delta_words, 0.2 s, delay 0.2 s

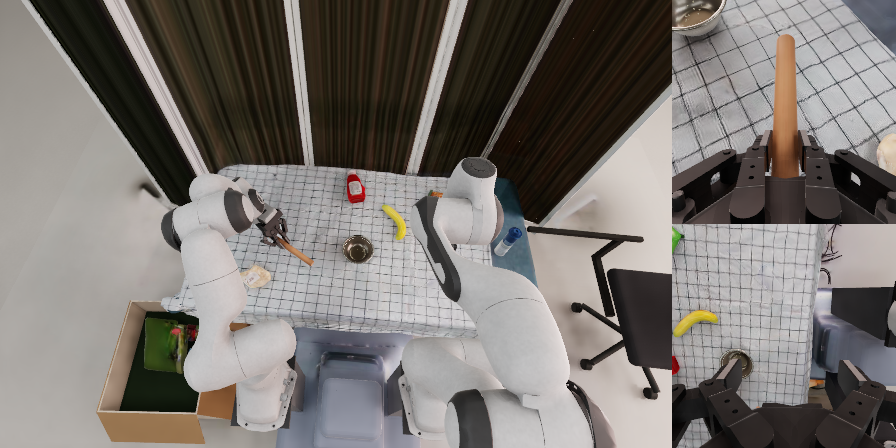R 281 938 477, -1 100 -1, -5 -1 -100, 85. L -228 1350 684, 47 82 -33, -57 0 -82, 23. Camera 1440, -1 87 50, 100 1 0

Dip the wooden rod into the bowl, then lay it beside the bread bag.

L left 11 down 37 near 2 tipnear 3 ccw 1 tipright 5 close 23
